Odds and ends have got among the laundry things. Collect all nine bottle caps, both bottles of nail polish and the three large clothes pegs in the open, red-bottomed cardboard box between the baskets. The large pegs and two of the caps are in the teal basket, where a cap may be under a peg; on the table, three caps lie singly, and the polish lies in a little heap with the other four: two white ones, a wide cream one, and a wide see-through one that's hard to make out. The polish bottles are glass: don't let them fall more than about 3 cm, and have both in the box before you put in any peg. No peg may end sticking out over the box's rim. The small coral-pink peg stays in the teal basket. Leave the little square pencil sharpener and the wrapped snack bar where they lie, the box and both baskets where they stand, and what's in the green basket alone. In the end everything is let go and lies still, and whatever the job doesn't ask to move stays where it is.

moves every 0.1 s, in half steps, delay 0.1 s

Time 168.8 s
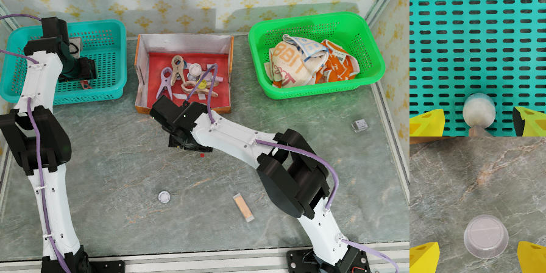C567 R491711335500596528599503490065 L402710392494593536599501515056

R510552501494500492500 L500534496492496498500
R510552501494500492500 L500532496494496498500
R510552501494500492500 L502526494494496498500
R512552503494500492500 L500522496494496498500
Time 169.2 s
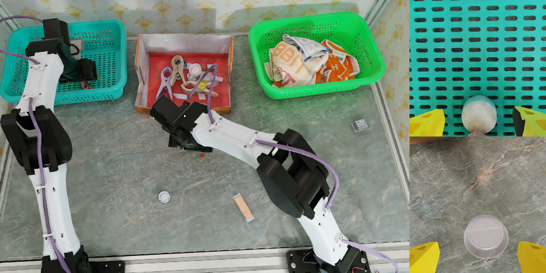C567 R491711335500596528599503490065 L402711392494594535599501515056

R512552503494500492500 L500522494494496498500
R510544501494500492500 L502522496494496498500
R508532500496498494500 L500522494494496498500
R508528502 L500522496494496498500
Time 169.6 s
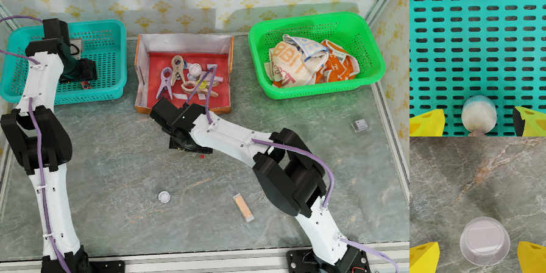C567 R492713335501596527599501490065 L402711392494594535599501515056

R508530502 L500522496494496498500
R508530502 L500522494494496498500
R508530502 L500522494494496498500
R508528502 L502522494494496498500
R508530502 L500522494494496498500
R508526502 L500522494494496498500
R506520502 L500522494494496498500
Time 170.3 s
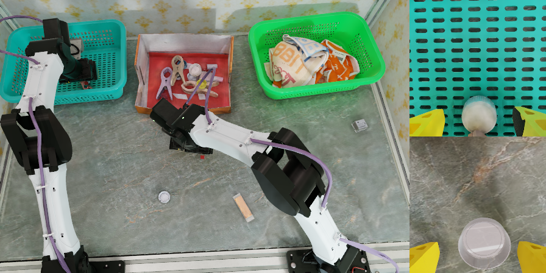C567 R492714335502596526599501490065 L402711392494593535599501515056

R506520502 L500522494494496498500
R506518502 L500522494494496498500
R506520502 L502522494494496498500
R506520502 L500518496
R506520502 L500508496
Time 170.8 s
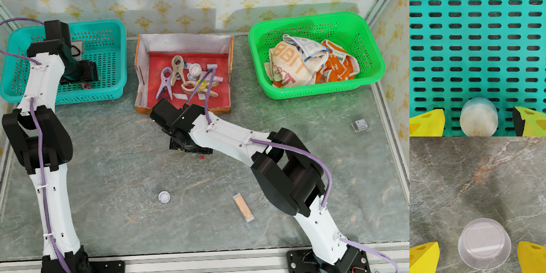C567 R492715335502596526599501490065 L402714391494594533599500516056

R506518502
R506518502 L500498496
R506516502 L500498496
R506514502 L500500496
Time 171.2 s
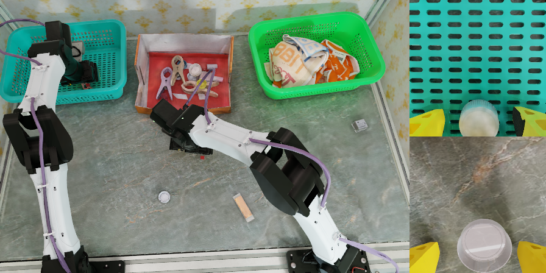C567 R492715335502597526599500490065 L402714392494594534599500516056

R506512502 L502500494
R506512502 L500502494
R506510502 L500502494
R506510502 L502502494
R510510505 L500502494498500500467
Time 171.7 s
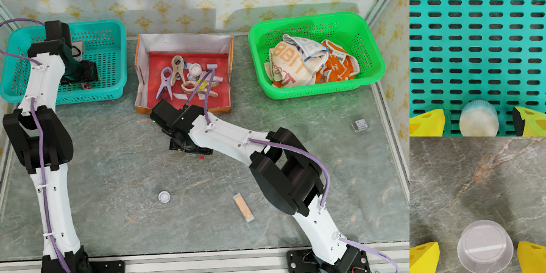C567 R492716335502597526599500490065 L402714392494594534599500516056

R514510507 L500502494498500500467
R514508507498500498468 L500502494498500500482
R514508507498500498468 L500500494498500500494
R512508505498502498483 L500500494498500500494
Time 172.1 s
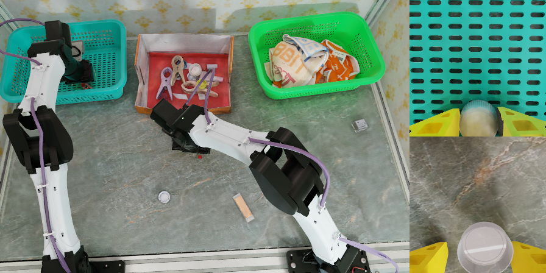C567 R492716335502596526600500490051 L402714392494594534599500516030

R510508503498500498494 L502500494498500500494
R510508503498500498494 L500500494498500500504
R512508503498500498494 L500500494
R512508501498500498504 L502500494
R512508501 L502500494
R512508501 L502500494
R512508501 L500500494
R512508501 L500500494
R512508501 L500500494
R512508501 L500500494
R512508501 L500500494
R512508501 L502500494
R512508501 L500500494
R512508501 L500500494
R512508501 L500500494
R512508501 L502500494
R512508501 L502500494
R512508501 L500500494
R512508501 L500500494
R512508501 L502500494
R512508501 L502500494
R512508501 L500500494
R512508501 L500500494
R512508501 L500500494
R512508501 L502500494
R512508501 L502500494
R508490504502502500500 L500486496502500500500
R506472506504502504500 L500472500504500502500
R503444510510500509500 L500460500508500502500
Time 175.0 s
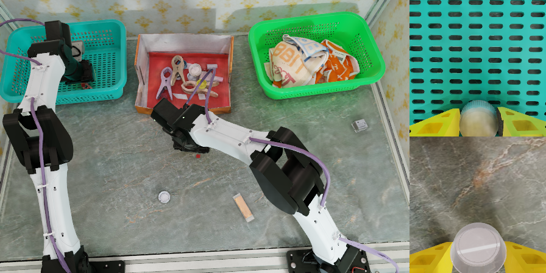C567 R492716336502596526600500491039 L402714392494594534599500516030

R499414514513500513500 L500450502512500503500
R497400516515498515500 L500444504514500503500
R492378534517496515500 L500432506516500503500
R493372548517494513500 L497418514520498505500
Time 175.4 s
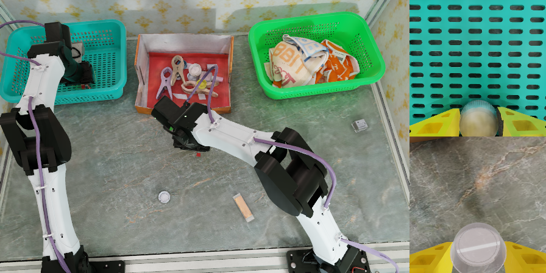C567 R492711337499596529600503491039 L402714390494594534599500516030

R493376554518494509500 L497408516524498505500
R496384564518494507500 L497396518526498505500
R500398566516494505500 L497390520528498506500
R505420562514494501500 L497396520526498505500
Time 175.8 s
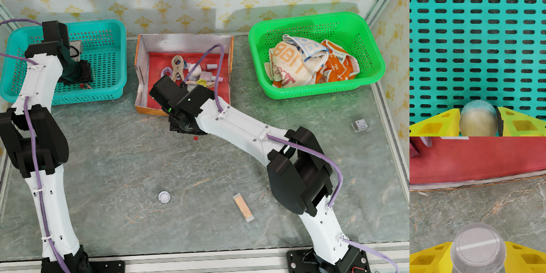C567 R489699344493594535599510493039 L402711390494593536599500517030

R506448568514494499500 L497400518524496505500
R506472572514492495500 L497404514520496505500
R504478574514492495500 L497408512518496505500
R501476584520492497500 L497402512518496507500
